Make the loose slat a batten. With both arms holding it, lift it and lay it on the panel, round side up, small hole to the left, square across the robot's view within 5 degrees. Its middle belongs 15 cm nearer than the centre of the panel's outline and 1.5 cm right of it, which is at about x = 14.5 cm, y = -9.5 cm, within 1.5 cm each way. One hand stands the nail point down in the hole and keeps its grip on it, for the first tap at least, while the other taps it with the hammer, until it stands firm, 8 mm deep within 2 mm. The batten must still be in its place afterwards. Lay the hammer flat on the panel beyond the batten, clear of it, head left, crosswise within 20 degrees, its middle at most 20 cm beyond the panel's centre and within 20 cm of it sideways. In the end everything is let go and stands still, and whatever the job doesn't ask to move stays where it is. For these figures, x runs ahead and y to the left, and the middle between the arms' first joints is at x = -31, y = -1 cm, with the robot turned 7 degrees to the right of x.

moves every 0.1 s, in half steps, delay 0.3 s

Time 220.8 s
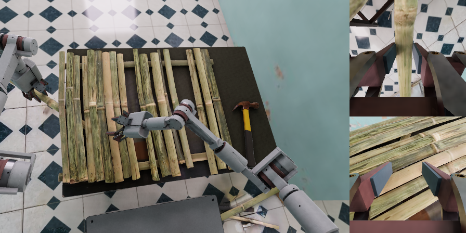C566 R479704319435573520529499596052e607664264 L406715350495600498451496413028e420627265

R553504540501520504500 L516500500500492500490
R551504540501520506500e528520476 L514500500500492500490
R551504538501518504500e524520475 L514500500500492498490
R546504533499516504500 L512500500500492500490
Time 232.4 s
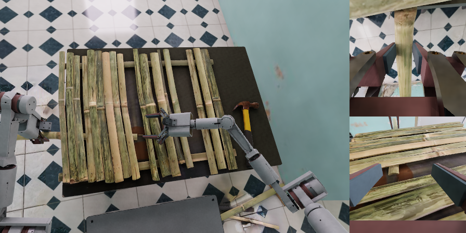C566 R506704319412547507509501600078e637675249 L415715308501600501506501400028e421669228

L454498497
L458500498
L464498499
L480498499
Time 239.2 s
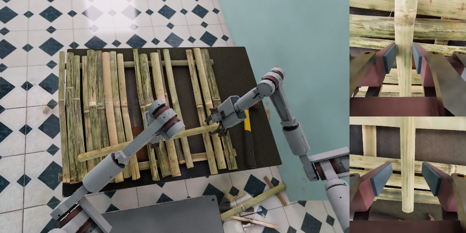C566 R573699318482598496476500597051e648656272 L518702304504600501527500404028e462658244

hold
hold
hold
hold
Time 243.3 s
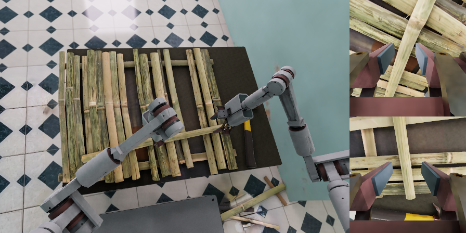C566 R579693320481598500502500600050e651657270 L515700306502600501570499429037e458655248

R542500518502554502500 L493500507498422500500e497496504
R544502519500554502500 L488500510498424502500
R542502518500554500500 L491500509498422500500
R542502518502554500500 L493502507498422500500e507502497
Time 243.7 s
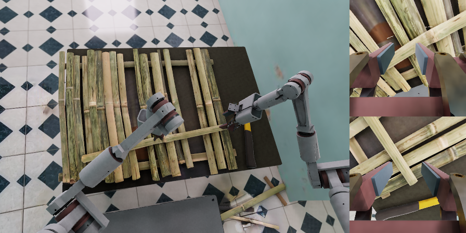C566 R589691325482598510543499590050e653660265 L513700308501600501599499484037e461655247

R540500518502554502500 L493502505498422500500e498498502
R542502518500554502500 L489502508500424500500
R542502520502554502500 L491504507500424500500
R543504521502554502500 L493504505498422500500
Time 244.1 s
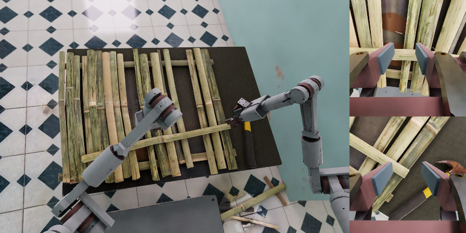C566 R598692330487597518577499564050e655663261 L511700310501600500589499545037e465656245

R546508519500552502500 L493504505498422498500e500500500
R553514524500554502500 L493504505500422498500e492502503
R558520529502554500500e488512488 L487504506500422502500
R558534531500534500500e498510484 L493504503500432500500
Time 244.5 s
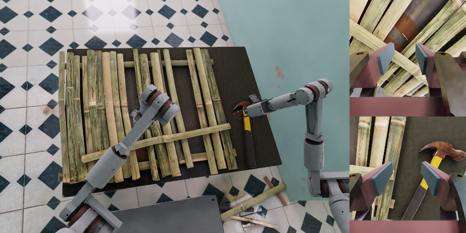C566 R608692334494597523596499526050e654665259 L509700311501600500545500589037e468656243

R556546530500516502500 L495504503500440500500e494500501
R547540523500508500500 L495504503498454500500e485498508
R532532515 L495502503500470500500
R515516506 L498500502500486500500
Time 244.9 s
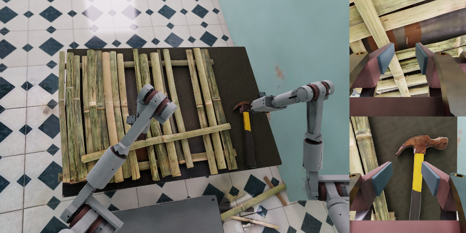C566 R620699341500597525600500498050e654666256 L507701312501600500491500600037e468657243

R504504499 Le492500503
Le491500505
hold
hold
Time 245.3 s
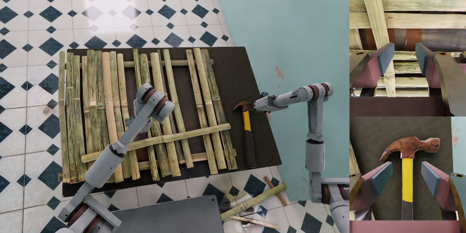C566 R625704343501597524600500497050e657667254 L506702312501600500479501598037e467656243

hold
R500508500 L500508502502502500477
R500516498 L497518504502504500477
R501524496 L497526506500504502486e463498515
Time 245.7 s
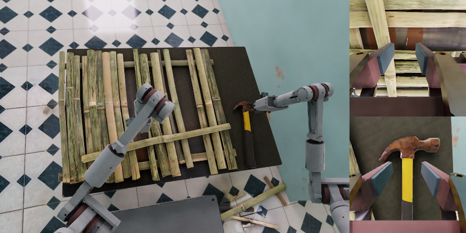C566 R625704343501597524600500497050e657667254 L506702312501600500479501598037e466656244

R501532496 L499534504500504502500e455496518
R501534496 L493526503
R501534496500502500500 L496518501
R500528498 L498518500e474496510
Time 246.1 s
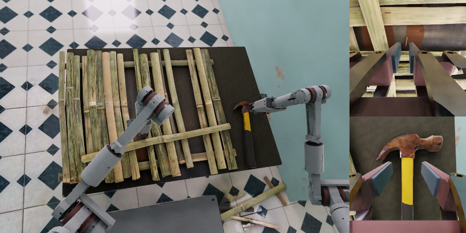C566 R625707343500597525600500497050e657668252 L507706313501600500481500598014e463657245

R500522498 L500516500e468494513
R500516498 L496516501
R500512498 L498516500
R500506500 L498510500
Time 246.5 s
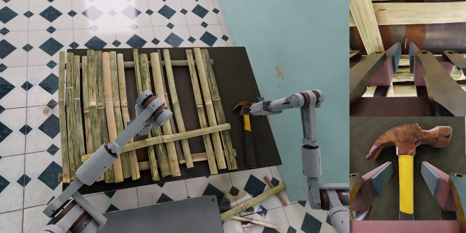C566 R625714343501597525600500496050e657669249 L506711313500600500482500598014e458657246

Le491496507
Le491496507
hold
hold
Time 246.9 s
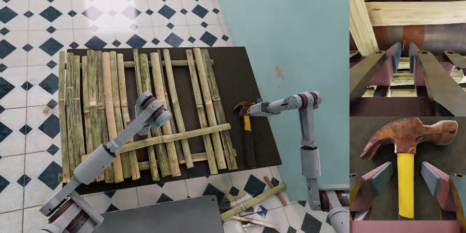C566 R625716342501597525600500496050e657670249 L506713313500600501482499598014e456657247

hold
R500500500500500500460 L502502500
R500502500500500500460 L502506500
R500500500500500500462 L502506498
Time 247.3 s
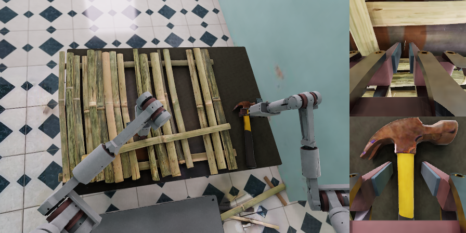C566 R625716342501597524600500496050e657670249 L506713313500600500482500598014e455657247

R499506494498498500477 L502506498e487494508
R500500498500500500477 L500506500e482494510
R500502498500500500477 L496504501
hold
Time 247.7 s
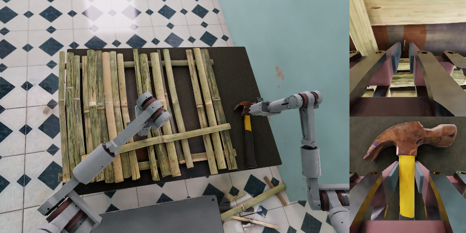C566 R626715343501597525600500496025e657670249 L507714313501600500482500598014e455656247

L500504500
hold
hold
hold
Le491496505
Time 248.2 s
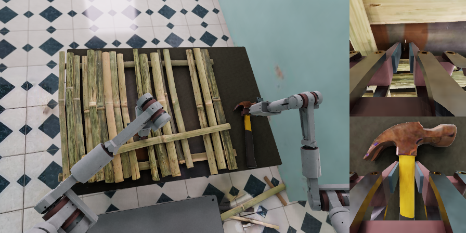C566 R626715343501597525600500496025e657670249 L507715313500600501482500598014e453656248

Le491496505
hold
hold
hold
L500502500
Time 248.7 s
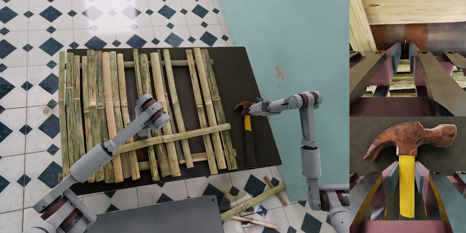C566 R626715343501597525600500496025e657670249 L507715313500600501482499598014e452656248

hold
L500502500
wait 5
L500500500500500500491
L500500500500500500491
L500500500500500500495
hold
hold
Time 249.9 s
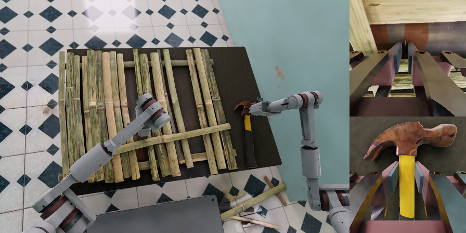C566 R626715343501597525600500496025e657670249 L507715313501600500482500598002e452655249

hold
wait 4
L500500500500500500511
L500498500500500500511
L500496500500500500508
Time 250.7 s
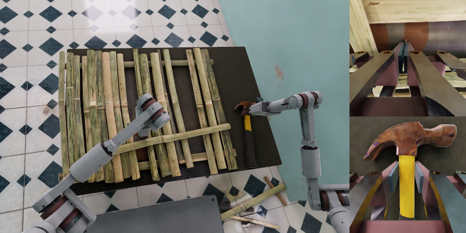C566 R626715343501597525600500496025e657670249 L507715313501600500482500598002e452655249

L500494500
L498496500500510498500
L498498502501520496500
L496500501500512498500
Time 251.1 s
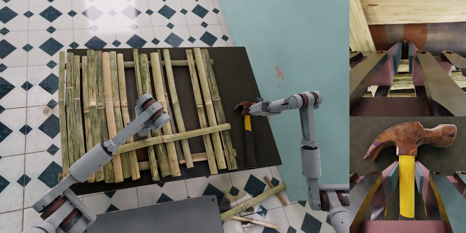C566 R626715343501597525600500496025e657670249 L506715314500600501482499598012e452655249

hold
hold
hold
L504498501500496500500
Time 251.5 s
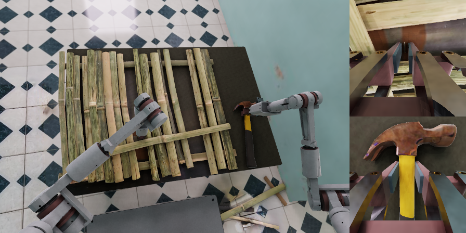C566 R626715343501597525600500496025e657670249 L506715314502600501490499600012e450655249

L504500501500492500500
L504502501
hold
L502502500
L502504498
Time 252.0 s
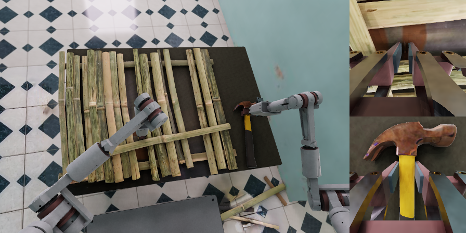C566 R626715343501597525600500496025e657670249 L506715314502600501488500599012e450655249

hold
Le491496505
Le491496505
hold
hold
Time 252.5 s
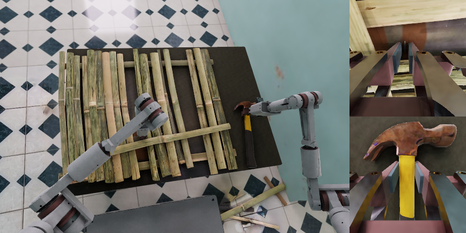C566 R626715343501597525600500496025e657670249 L507715314502600501487499599012e450655249

hold
L498500500500500500493
L500500500500500500493
hold
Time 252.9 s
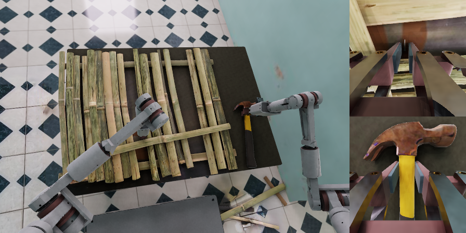C566 R626715343501597525600500496025e657670249 L507715314502600501487499599012e450655249

hold
hold
hold
hold
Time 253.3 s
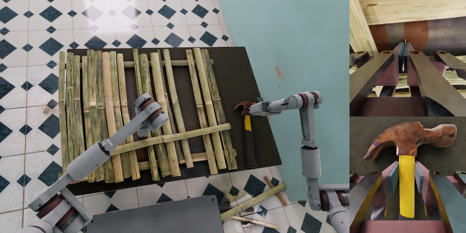C566 R626715343501597525600500496025e657670249 L507715313502600500487500599002e450655249

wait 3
L500498502
hold
L498498500
hold
L500496500
L500496500
L500496500
L500494500
L500492500
L498492500
L500496500
hold
hold
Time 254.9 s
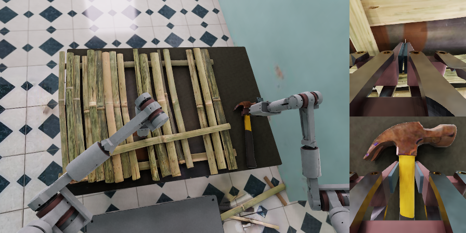C566 R626715343501597525600500496025e657670249 L507713313502600501488500599002e450655250

hold
R500484500
R500466498
R500442498
R499418504
R482404497499498508490
